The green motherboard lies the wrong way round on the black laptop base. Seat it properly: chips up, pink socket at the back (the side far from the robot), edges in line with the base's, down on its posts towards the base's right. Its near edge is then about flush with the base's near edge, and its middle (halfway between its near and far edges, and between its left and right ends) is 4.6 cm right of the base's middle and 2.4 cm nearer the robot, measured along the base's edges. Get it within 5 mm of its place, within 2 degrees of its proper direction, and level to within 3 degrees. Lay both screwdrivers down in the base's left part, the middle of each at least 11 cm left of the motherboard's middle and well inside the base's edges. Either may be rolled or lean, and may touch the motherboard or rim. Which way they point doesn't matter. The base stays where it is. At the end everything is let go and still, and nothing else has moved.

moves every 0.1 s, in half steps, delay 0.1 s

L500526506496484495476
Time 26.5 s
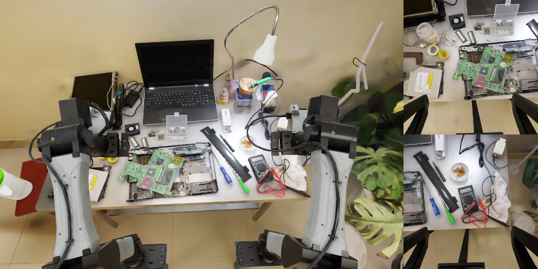C556 R562649340501588548600499500098 L431653338498588548600500505098

L501552510491470492476
L500568513488456489489
L497568513488448489500
L493570514490444488500
L492572515488442486500
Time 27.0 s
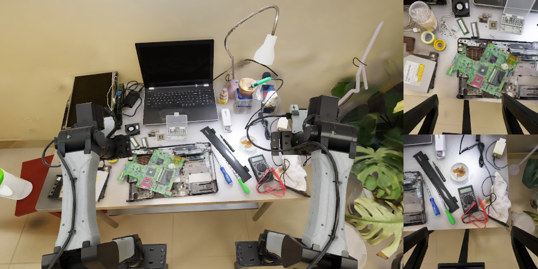C556 R562649340501588548600499500098 L432666340495592540597495526075

L493574514487440488500
L494574515487442488500
L494574515488442489500
L494574515488440489500
L496574514488440489500
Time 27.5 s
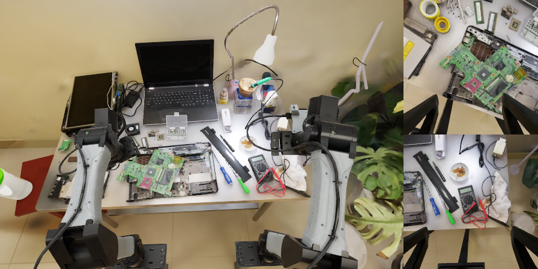C556 R562649340501588548600499500098 L431682343491596527582492557075

L496574514488442489500
L496576514488442489500
L497576515488442489500
L498550510491458492500
L498544510492462494500
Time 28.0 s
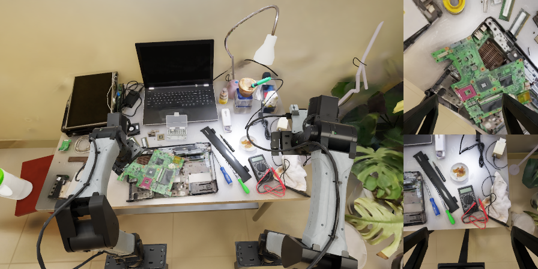C556 R562649340501588548600499500098 L431697346492599514559493581075

L499540511495464494500
L499546511493464495500
L500536506493474495500
L500528506496476495500
L499526508497480497500
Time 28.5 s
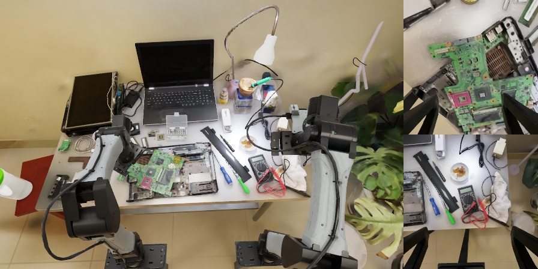C556 R562649340501588548600499500098 L431704347493599509544496590075

L501528507496480495500
L501528504496482495500
L501524504496482495500
L502522506497484497500
L502522506497484497500
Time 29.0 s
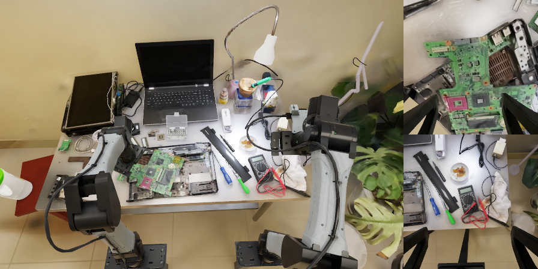C556 R562649340501588548600499500098 L431708348494600505536497593075

L502518506499486496500
L501514504499490496500
L501510504500494497500
L503508503
L501508502
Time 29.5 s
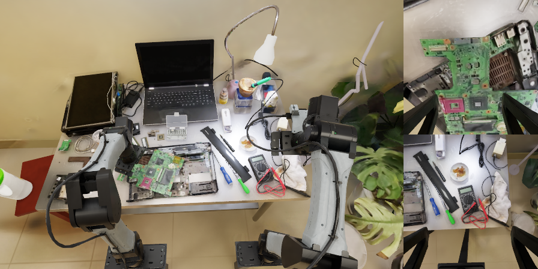C556 R562649340501588548600499500098 L431710349495600505531497595075

L501506502
L500506503
L501504502
L500504500
hold
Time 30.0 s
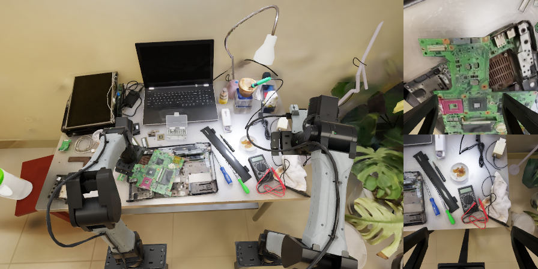C556 R562649340501588548600499500098 L431710349495600505530497595075

hold
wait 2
L497518503
L495532504500498500500
L494538500
L495532497
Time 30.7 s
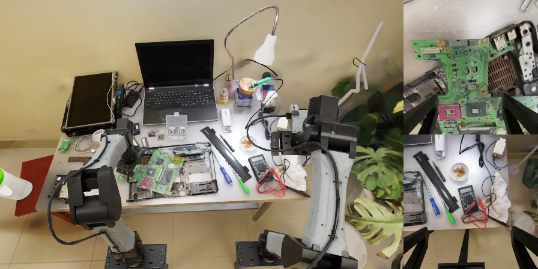C556 R562649340501588548600499500098 L431715350495600505530497595075

L493518498
L493514498
L494512500
L494516500
L494516500
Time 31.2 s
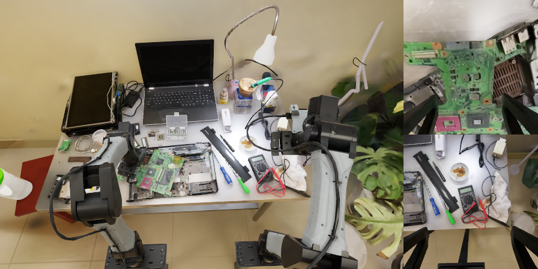C556 R562649340501588548600499500098 L431719350495600505530497595075

L494516500
L494514500
L493510498
L493504498
L494500500
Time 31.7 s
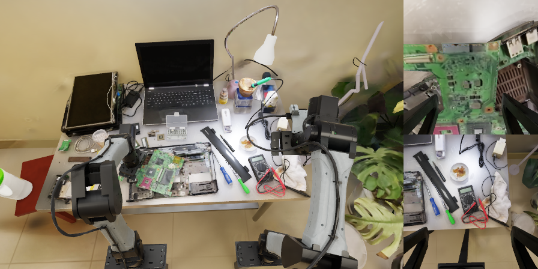C556 R562649340501588548600499500098 L431722350495600504529497596075

L494500500
L494500500
L494500500
hold
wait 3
L500500500500500500465
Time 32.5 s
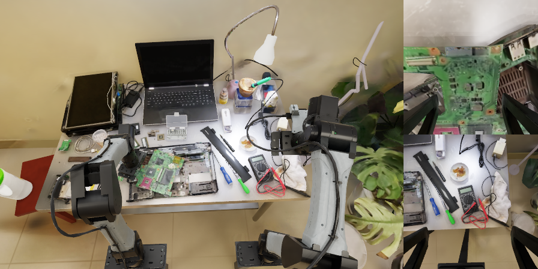C556 R562649340501588548600499500098 L430722350495600504529497596075

L500500500500500500465
L500500500500500500481
L500500500500500500481
L500500500500500500481
L500486503506500500490
L501472507508500501490
L501444504507500502490
L500416500504500502490
L501418507508500501490
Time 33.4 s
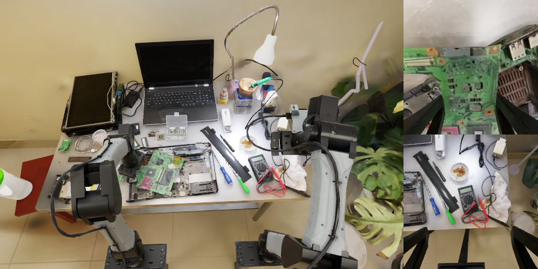C556 R562649340501588548600499500098 L431720346496600499528502596060

L498432528518500503490
L498450528517500501490
L498458523514500501490
L498458523514500501490
L498458523514500501490
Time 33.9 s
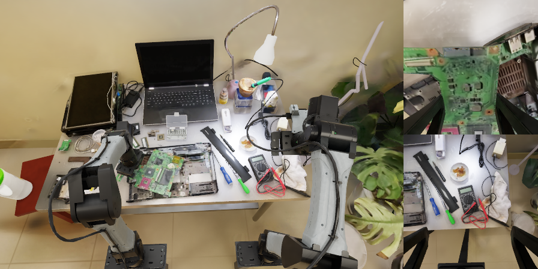C556 R562649340501588548600499500098 L430716348495600502528500596060

L498464520511500501490
L499476511508500501490
L501492504
hold
hold
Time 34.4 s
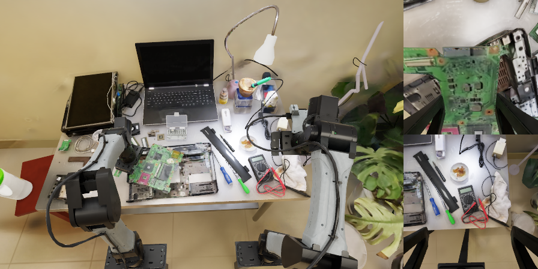C556 R562649340501588548600499500098 L430711350495600507528494596060

hold
L516500500497516500490
L528498500497534500490
L539498503497548500490
L546496508498556501490
L548494507498558501490
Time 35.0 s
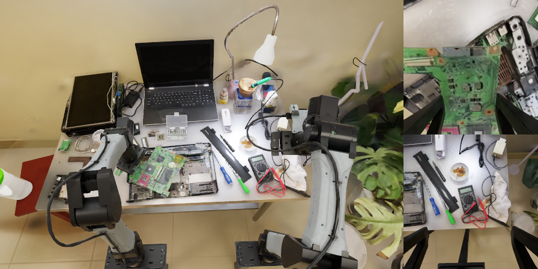C556 R562649340501588548600499500098 L434711350495600507544496590060

L548494507497558500490
L548496507497558500490
L549498509497560500490
L550500507496560498490
L551502504494560500490
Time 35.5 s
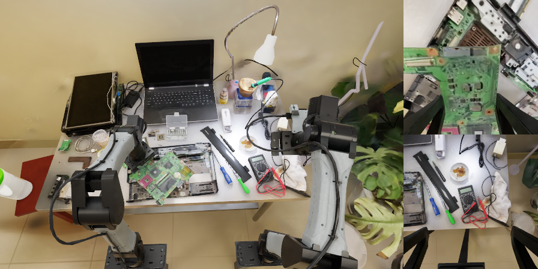C556 R562649340501588548600499500098 L442709350496600508573498568060

L549506506494560500490
L551510504492560499490
L549514503490560501490
L549518503490560501490
L549518503490560501490
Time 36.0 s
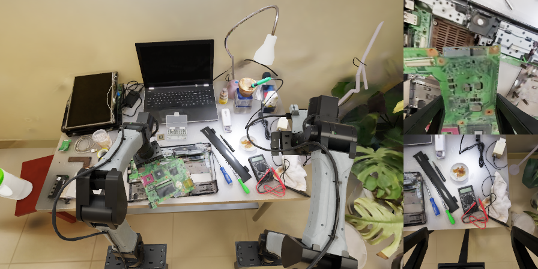C556 R562649340501588548600499500098 L451707351498600508593499538060

L549518503490560501490
L549518503490560501490
L548518501490560501490
L548518501491560502490
L550520500491560502490
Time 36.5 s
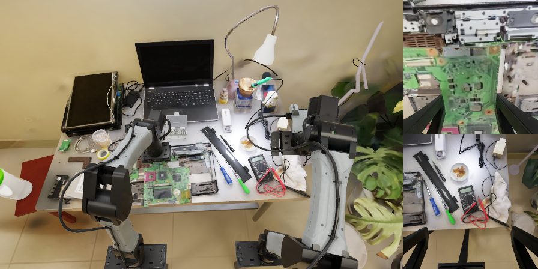C556 R562649340501588548600499500098 L459706351499600506600501503060

L550520500491560502490
L550522500493558504490
L548522501493558504490
L550522500494560505490
L547522500494560505490
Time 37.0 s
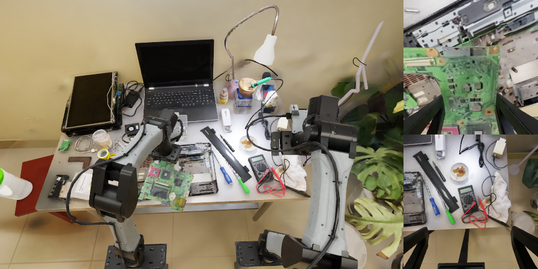C556 R562649340501588548600499500098 L467706352500600506596502471060

L546524498492560506490
L544524500494560508490
L545526501494560508490
L544526500494560508490
L544526500495560509490
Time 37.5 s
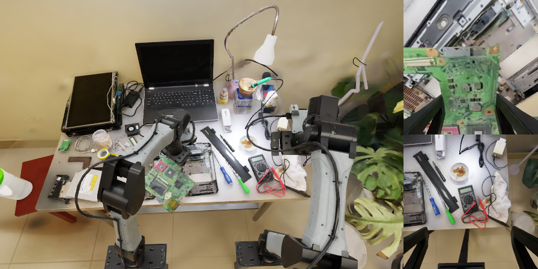C556 R562649340501588548600499500098 L477707352501600506576503436060

L543528501495560509490
L543528501495560509490
L540528501495558509490
L538528499496560511490
L533528499496560511490
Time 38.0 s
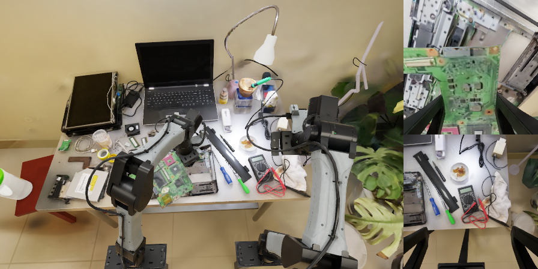C556 R562649340501588548600499500098 L484708353502600506552505415060

L526530499496560511490
L518540500496548511490
L513548500496536511490
L512552498496526511490
L510550499496520508490
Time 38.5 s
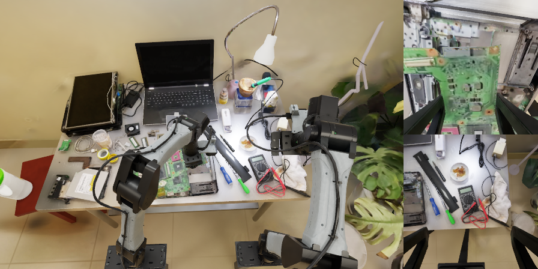C556 R562649340501588548600499500098 L489710353501600506524506403060

L506552495495516509490
L504552492495514509490
L504554489493514511490
L501558486492514512490
L498556486491510511490
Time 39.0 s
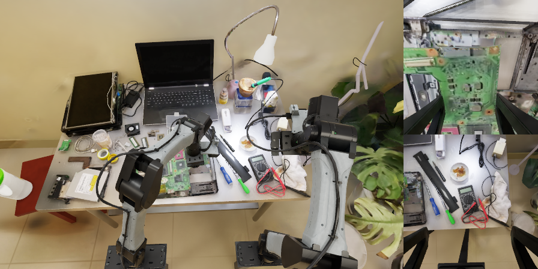C556 R562649340501588548600499500098 L491713354502600508517507402060

L496552485492508509490
L493546485492506509490
L493542485492504509490
L494540487492504509490
L496540485492504509490
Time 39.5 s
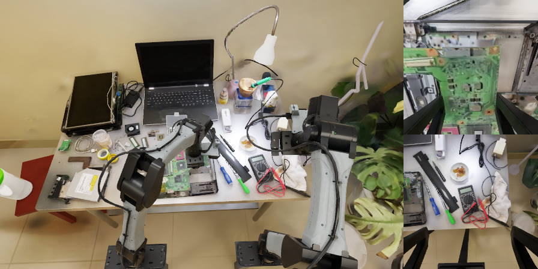C556 R562649340501588548600499500098 L491715354502600507514507401060

L495534488494502508490
L496522493495502507490
L499508498
hold
hold
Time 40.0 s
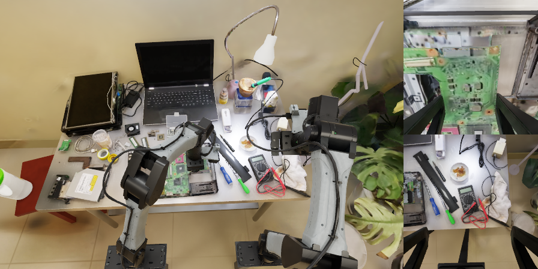C556 R562649340501588548600499500098 L490719352498600504513504401060

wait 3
L503506500
L503512497
L505516496503502500490
L503518495
L499518493
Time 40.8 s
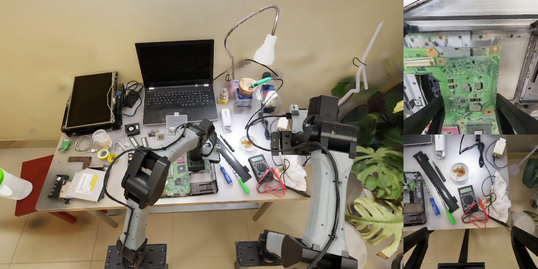C556 R562649340501588548600499500098 L491721352498600505512505401060

L496516495
L495516497
L495516494
L496512495
L496508495
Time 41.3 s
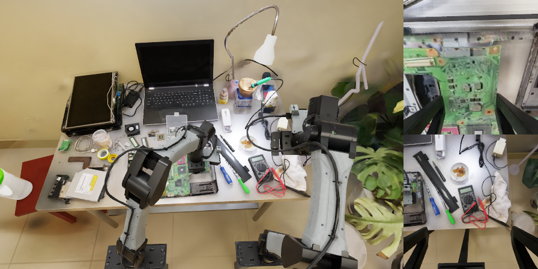C556 R562649340501588548600499500098 L491723352498600506511506401060

L497506497
L497506497
L497506497
L497504497
hold
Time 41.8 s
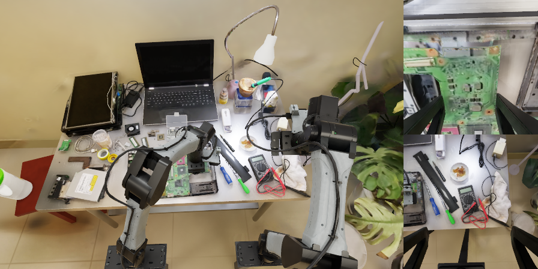C556 R562649340501588548600499500098 L491723352498600506511506401060

hold
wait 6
L499502498497498500519
L499502498497498500519
L500500500499498498514
L503498503
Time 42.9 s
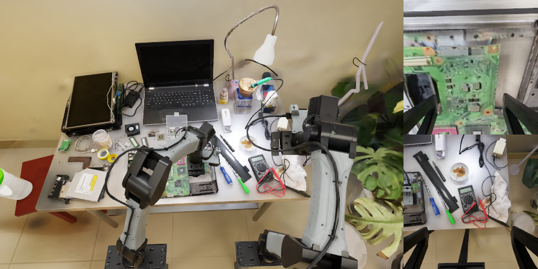C556 R562649340501588548600499500098 L491724351497600505511505401077

L503498503
L503496503
L505480506503500497500
L508464509508500494500
L510440515515500490500
L513418518520500486500
L494396515520500486500
L475388508515502490500
L463392505511502491500
L447410505514494486500
